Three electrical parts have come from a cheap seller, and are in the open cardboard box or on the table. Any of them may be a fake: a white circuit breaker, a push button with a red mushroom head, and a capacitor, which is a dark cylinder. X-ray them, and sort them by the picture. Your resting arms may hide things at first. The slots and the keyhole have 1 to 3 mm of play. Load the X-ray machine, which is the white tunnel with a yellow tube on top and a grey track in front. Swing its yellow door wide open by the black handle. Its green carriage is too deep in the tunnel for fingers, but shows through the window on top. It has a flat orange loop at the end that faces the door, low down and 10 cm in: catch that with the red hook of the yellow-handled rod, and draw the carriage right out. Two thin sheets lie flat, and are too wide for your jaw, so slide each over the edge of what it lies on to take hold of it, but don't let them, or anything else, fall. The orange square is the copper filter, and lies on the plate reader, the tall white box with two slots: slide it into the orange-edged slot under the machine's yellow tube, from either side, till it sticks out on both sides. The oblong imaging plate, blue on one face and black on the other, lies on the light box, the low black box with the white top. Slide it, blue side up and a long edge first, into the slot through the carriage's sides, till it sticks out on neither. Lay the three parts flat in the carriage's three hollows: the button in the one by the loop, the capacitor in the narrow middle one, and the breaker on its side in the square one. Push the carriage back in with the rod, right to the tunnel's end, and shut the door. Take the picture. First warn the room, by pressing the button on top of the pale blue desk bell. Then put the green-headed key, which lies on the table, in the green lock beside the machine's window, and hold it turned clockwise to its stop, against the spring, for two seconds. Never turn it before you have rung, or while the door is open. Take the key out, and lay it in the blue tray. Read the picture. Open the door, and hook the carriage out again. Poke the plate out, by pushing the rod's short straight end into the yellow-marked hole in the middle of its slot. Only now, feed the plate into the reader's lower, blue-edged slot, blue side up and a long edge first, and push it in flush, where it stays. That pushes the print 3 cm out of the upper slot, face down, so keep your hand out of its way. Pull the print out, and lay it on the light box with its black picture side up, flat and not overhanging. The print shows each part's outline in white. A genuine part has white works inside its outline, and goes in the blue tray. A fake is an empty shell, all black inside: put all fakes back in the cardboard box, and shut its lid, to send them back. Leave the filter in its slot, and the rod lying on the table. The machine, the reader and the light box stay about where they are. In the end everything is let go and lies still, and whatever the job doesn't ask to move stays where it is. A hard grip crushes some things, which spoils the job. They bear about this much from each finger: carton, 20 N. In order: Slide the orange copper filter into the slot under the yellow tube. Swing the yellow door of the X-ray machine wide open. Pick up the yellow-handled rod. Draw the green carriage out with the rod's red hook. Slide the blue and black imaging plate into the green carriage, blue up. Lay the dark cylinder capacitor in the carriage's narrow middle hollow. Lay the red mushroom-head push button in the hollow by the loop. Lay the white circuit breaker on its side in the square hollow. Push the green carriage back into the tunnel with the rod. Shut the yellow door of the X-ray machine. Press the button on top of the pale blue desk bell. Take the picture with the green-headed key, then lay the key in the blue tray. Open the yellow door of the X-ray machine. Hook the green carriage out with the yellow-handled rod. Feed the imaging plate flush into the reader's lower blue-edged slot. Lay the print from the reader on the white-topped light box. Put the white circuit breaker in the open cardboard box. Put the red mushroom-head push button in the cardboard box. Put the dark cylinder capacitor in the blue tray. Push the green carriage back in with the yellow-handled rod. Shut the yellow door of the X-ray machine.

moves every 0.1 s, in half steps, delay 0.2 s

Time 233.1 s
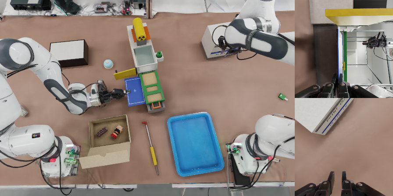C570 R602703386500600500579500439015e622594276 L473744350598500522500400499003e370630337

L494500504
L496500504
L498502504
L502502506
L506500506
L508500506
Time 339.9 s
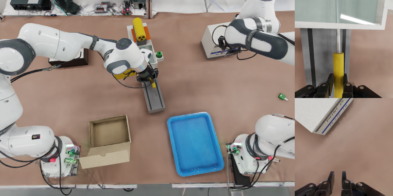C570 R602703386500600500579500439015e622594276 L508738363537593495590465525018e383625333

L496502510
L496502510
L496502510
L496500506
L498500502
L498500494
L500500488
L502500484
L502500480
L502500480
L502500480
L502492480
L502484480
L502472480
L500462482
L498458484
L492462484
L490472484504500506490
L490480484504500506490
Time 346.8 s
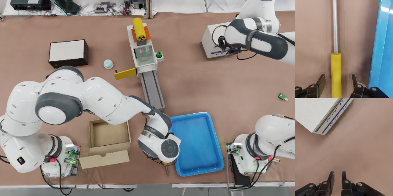C570 R602703386500600500579500439015e622594276 L522762258502600497597499523048e433627300

L492502500
L492500500
L494500500
L496498502
hold
hold
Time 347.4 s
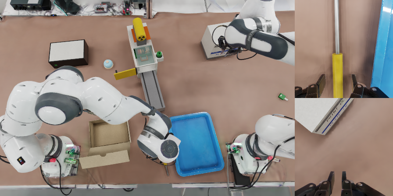C570 R602703386500600500579500439015e622594276 L521763257501600497597499522048e433627300

hold
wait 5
L500494496
L500488496
L500472496
L498456498
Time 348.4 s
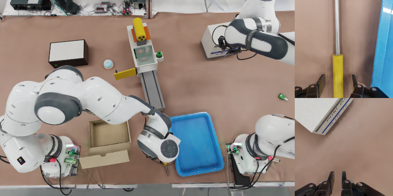C570 R602703386500600500579500439015e622594276 L521762258501600497597499522048e432626300

L496434502
L496418506
L484406528500510500460
L472398550500520498460
L449404596502536498460
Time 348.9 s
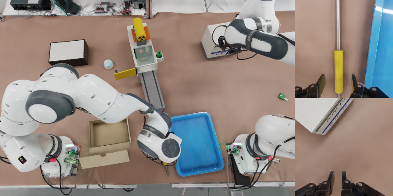C570 R602703386500600500579500439015e622594276 L522752258501600497598500522047e426621301

L431412632502546496470
L415428666502556496484
L405440681502562496494
L401450685504566496500
L405454683504566496500
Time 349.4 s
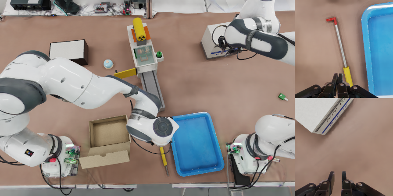C570 R602703386500600500579500439015e622594276 L510736281502600497600498493000e408610305

L409456679504568496500
L415454680504568496500
L419454680504570496500
L423452684504570494500
L429454688504570494500
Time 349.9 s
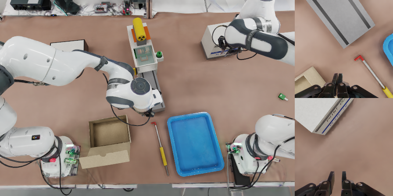C570 R602703386500600500579500439015e622594276 L489730316500600498587499451000e386605310

L433454690504572492500e408526545
L441454688500572492500e412542559
L447452692498572492500
L453456688496568492500
L455462686494566490500
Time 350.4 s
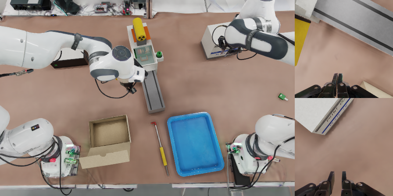C570 R602703386500600500579500439015e622594276 L468726351496600502557504418000e371606314

L467484662494554490500
L477504638494544490500
L495530596494530490500
L512548564496520490500
L524558536496510492500
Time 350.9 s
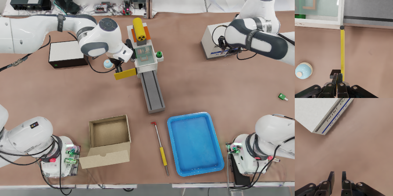C570 R602703386500600500579500439015e622594276 L456723377496600501527502404000e362613322

L534562522498506492500
L540552512500504490500
L542542508502502490500
L542532494502500488500
L538530478500498490500
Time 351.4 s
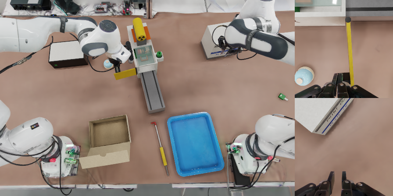C570 R602703386500600500579500439015e622594276 L455731378495600500522501402000e361618327

L538526466500498490500
L540518460500498492500
L552510452502498492500
L562504446502498492500
L578502446502496492500
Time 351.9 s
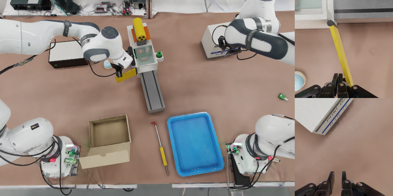C570 R602703386500600500579500439015e622594276 L458735371496600499521499402000e362618327

L592500449504496492500
L610498461504498492500
L624498471504498492500
L634498493504498494500
L642500513502496494500
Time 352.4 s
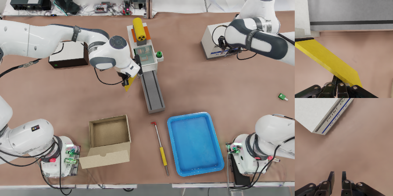C570 R602703386500600500579500439015e622594276 L469735359497600499520500402000e369618328

L640500539500496494500
L638502555498494494500
L622508571496494492500
L610514579494494492500
L590520585492494494500
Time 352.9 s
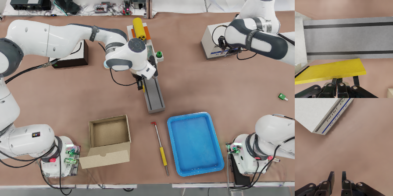C570 R602703386500600500579500439015e622594276 L489733361497600503520503402000e382622331

L575522586494498494500
L562522584494498494500
L552522580496500496500
L540522572
L534524564
